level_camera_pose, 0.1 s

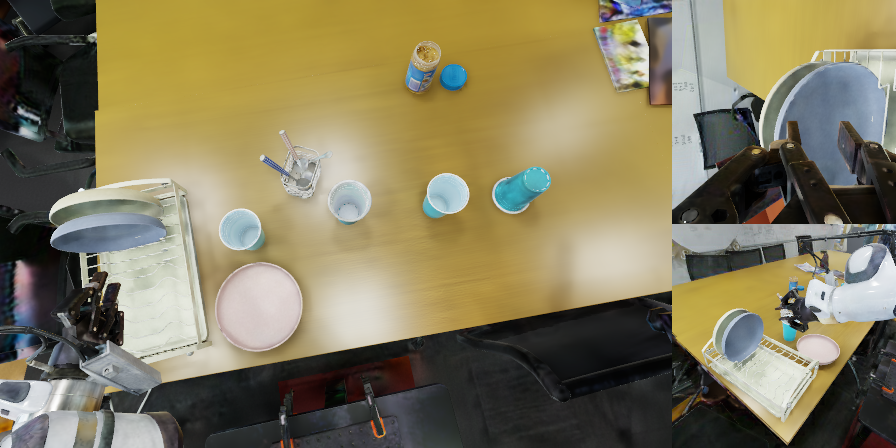R -406 589 27, -13 45 88, 8 89 -45, 34. Camera 864, -2 98 22, 100 2 0
R398647257487545588508589455034

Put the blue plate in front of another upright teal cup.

R388646255478538590510593463034
